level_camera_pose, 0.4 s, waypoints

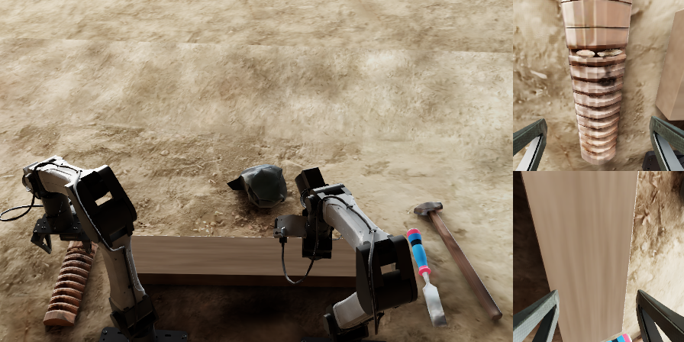R 139 1136 1058, -2 93 37, 4 -37 93, 72. L -460 1164 1067, 1 100 -1, 100 -1 -3, 95. Camera 1266, 0 65 76, 100 0 0
R535784515498593537504463593072 L385791517501600499600499497095

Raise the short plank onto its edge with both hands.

R517788504503565576500424565072
